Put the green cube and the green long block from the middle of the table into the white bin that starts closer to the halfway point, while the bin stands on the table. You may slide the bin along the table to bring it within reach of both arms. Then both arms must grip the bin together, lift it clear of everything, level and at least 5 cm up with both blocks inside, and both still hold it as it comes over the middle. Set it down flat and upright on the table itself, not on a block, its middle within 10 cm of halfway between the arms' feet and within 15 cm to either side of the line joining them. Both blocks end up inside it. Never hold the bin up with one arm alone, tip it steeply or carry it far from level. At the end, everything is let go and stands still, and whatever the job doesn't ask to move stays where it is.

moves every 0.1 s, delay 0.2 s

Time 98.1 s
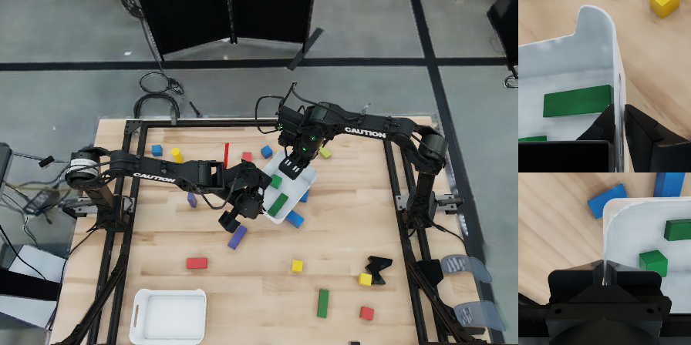C565 R526739366485599496438487422002 L499740330561578487441534427005

R487508501 L488509501
R487509501 L489510501
R488509501499499500499 L489511502
R490510501 L490512501
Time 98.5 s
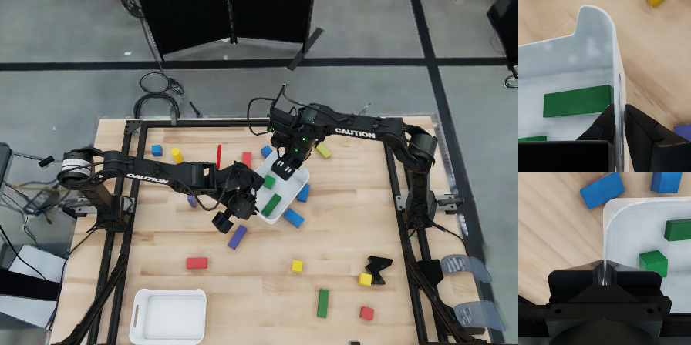C565 R520742367485599496439487422002 L494742330561579488441534426005

R489512500 L490513501
R491513501 L491513501
R492513500 L492514501
R493514500 L494515501500499500495
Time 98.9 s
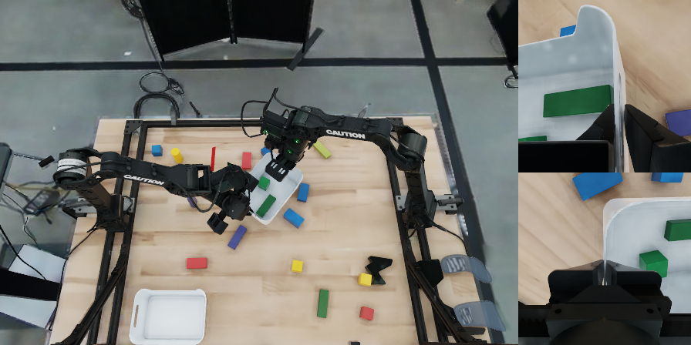C565 R517746368485599496439487422002 L490746331561578488442534426006

R493514500 L494515500
R495514500500499500499 L495515500
R496515500 L496517501
R497516500 L496517501
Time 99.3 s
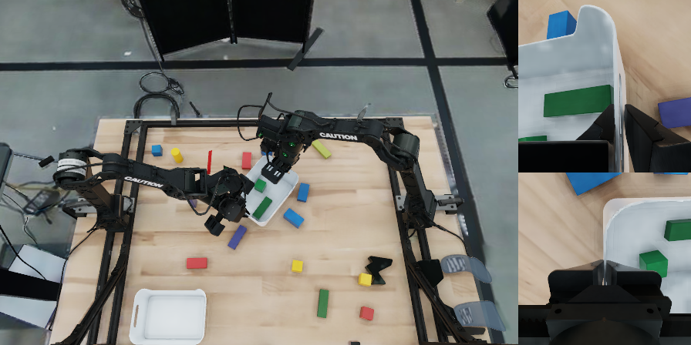C565 R514751368485599495440487421002 L488752331561578488442534426006

R498510499 L498511500
R500508500 L499509500
R500508500 L500509500
R501507499499500499514 L498509500500500501514
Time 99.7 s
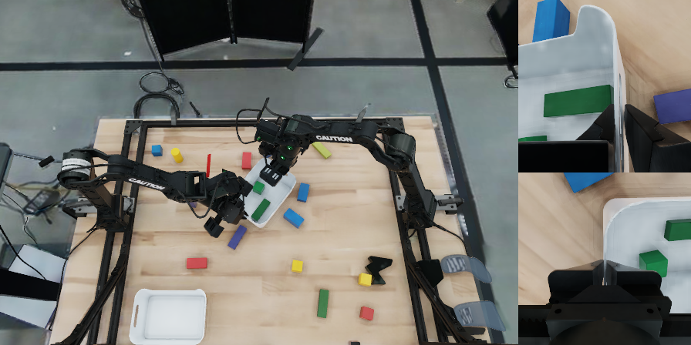C565 R513755368485599495440487421002 L487756331561578488442534426006

R501503499500500499514 L498504500500500501514
R499501499500500500511 L498504500500500501510
L497506499
L497506499
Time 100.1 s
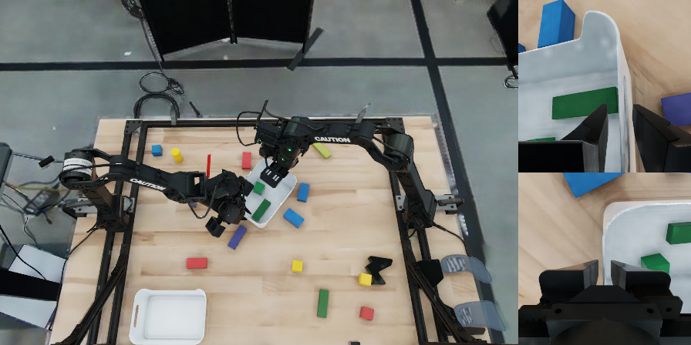C565 R514758368486599495440488421014 L488755332563577490443537426018

L496506499
L497505499
R500494501500500501525 L498497499500500501521
R500487501500500501525 L498490499500500501521
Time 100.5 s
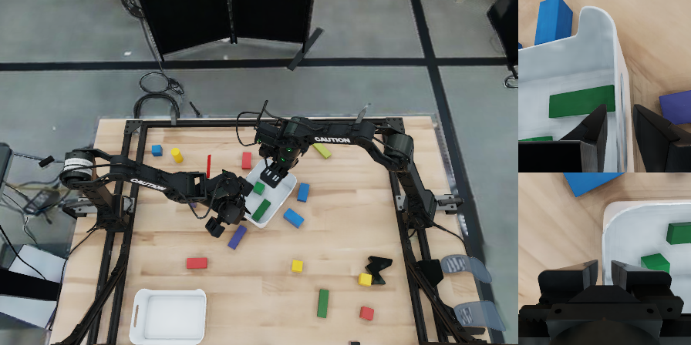C565 R514758368486599495440488421014 L488756332562577489443536426018

R501485501500500500516 L499485498500500500513
R502485501 L499485498
R501484501 L499485499
R501484501 L499485499
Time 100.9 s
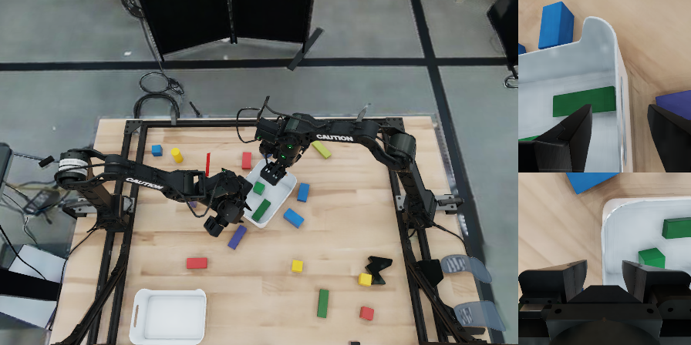C565 R514752368486599495439488421039 L487752331562578489443535426039

R501485502 L499485499
R501485501 L499486498
R500491501 L499491499
R503491500500499500515 L496493499500500501516
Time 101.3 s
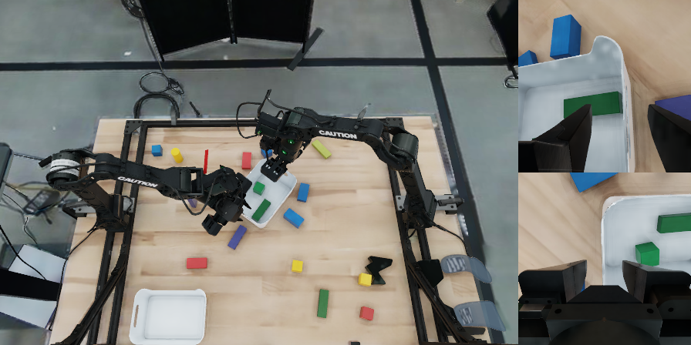C565 R514747369486599496439488421039 L487747331562578489443535426039

R506490499500499500515 L492491498500500501516
R509488500500500500509 L491487498500500500509
R509488500 L491488499
R509489500 L491489498
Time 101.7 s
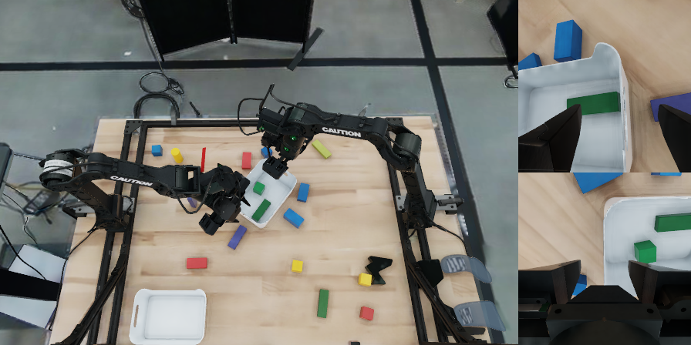C565 R516743369486599495440488421054 L485743330562578489442535426053

R505493499 L495494498
R502498500 L499498499
hold
hold
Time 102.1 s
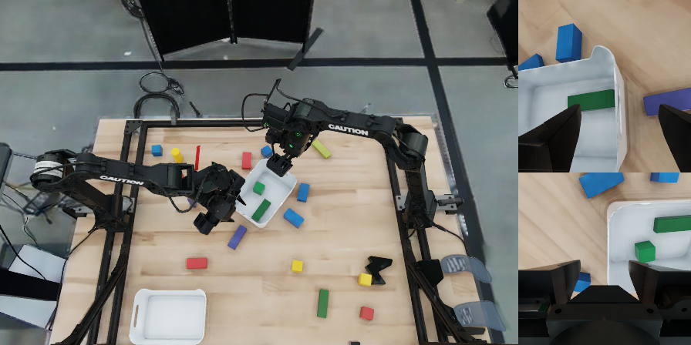C565 R518739369486599495440488421054 L482740329561578489442535426054

hold
hold
hold
hold
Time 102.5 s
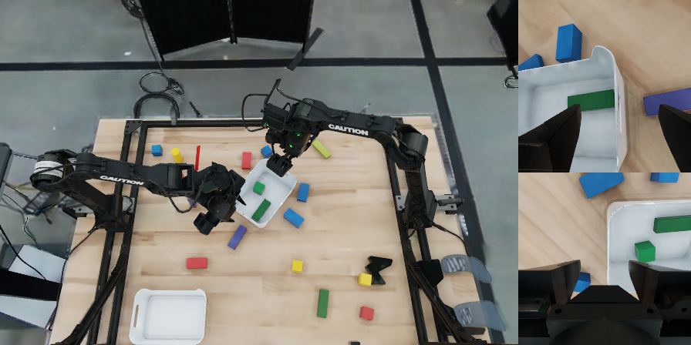C565 R518739369486599495440488421054 L482740329561578489442535426054

hold
hold
hold
hold
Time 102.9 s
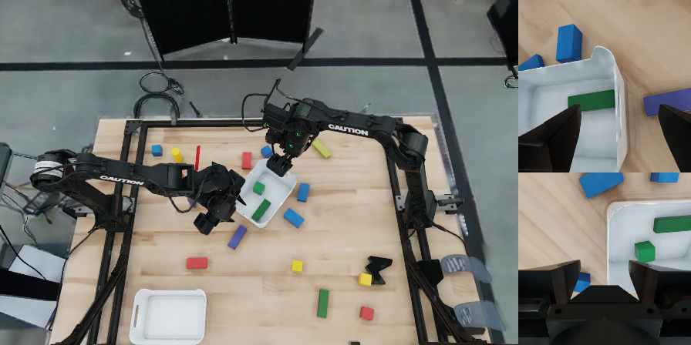C565 R518739369486599495440488421054 L482739329562578489442535426054

hold
hold
hold
hold
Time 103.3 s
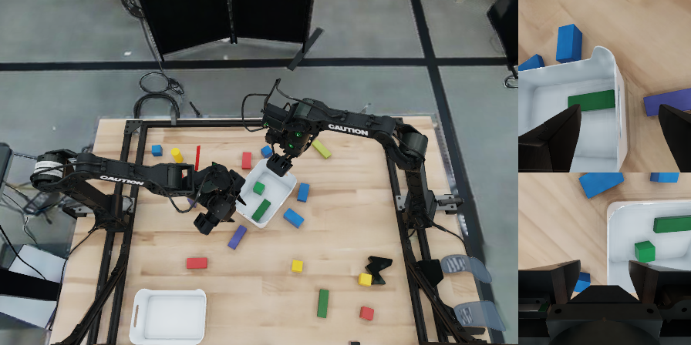C565 R518739369486599495440488421054 L482739329562578489442535426054

done
